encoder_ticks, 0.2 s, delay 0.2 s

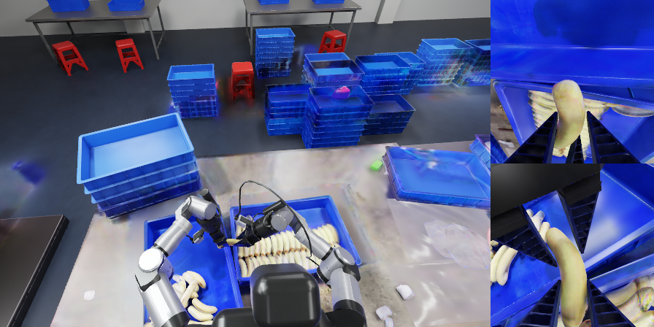R joints -67 -30 37 -78 -88 69 -114, 443 86 169, 4 77 -64, 93 -26 -25, 31. L joints -82 54 -59 -72 103 86 -48, 445 130 169, -8 -27 -96, 98 17 -14, 36. Camera -111 71 1253, 70 -4 -71, -7 -100 -1
1288,1704,2473,1166,1046,2835,754,31,1114,2666,1375,1231,3225,3025,1499,36

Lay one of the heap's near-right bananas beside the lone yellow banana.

1301,1686,2466,1153,1037,2841,746,14,1118,2695,1379,1231,3236,3043,1524,52
